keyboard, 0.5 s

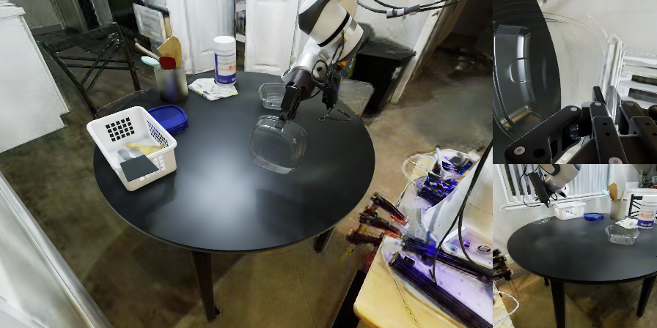R 98 411 582, -45 42 -79, -16 -91 -39, 11. Camera 639, 1 69 72, 100 -2 0

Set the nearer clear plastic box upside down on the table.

> a19 f27 s23 k18 e1 j7 x11
